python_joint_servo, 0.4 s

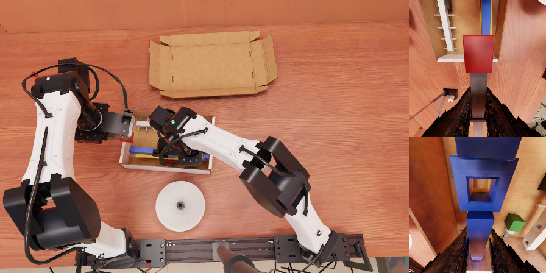R joints 50 128 99 -65 2 -36, 272 66 37, 1 -5 -100, 100 -4 1, 26. L joints 10 99 84 -76 1 105, 307 300 153, -2 -1 -100, -99 11 2, 20. Camera 38 30 885, 33 0 -95, -3 -100 -1
right.servo_j([0.878, 2.241, 1.727, -1.127, 0.027, -0.629])
right.gripper.move(0.026)
left.servo_j([0.167, 1.732, 1.459, -1.319, 0.011, 1.839])
left.gripper.move(0.020)

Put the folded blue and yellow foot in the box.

right.servo_j([0.906, 2.371, 1.848, -1.195, 0.083, -0.591])
right.gripper.move(0.000)
left.gripper.move(0.007)
